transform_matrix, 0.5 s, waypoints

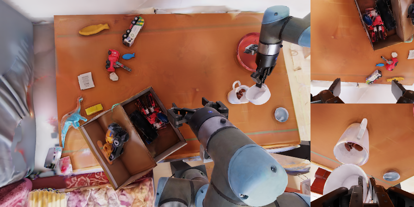R 421 29 189, -64 -17 -75, 39 -91 -12, 14. L 374 446 430, 48 0 -88, 2 100 1, 88. Camera 335 601 964, 10 -11 -99, -19 -98 9
right matrix: 0.665 0.389 -0.637 0.421 0.371 -0.913 -0.170 0.029 -0.648 -0.123 -0.752 0.189; gripper: 0.014
left matrix: -0.876 0.015 0.481 0.374 0.020 1.000 0.005 0.446 -0.481 0.014 -0.877 0.430; gripper: 0.088

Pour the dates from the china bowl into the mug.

right matrix: 0.804 0.446 -0.393 0.443 0.512 -0.855 0.076 0.054 -0.302 -0.262 -0.916 0.219; gripper: 0.000
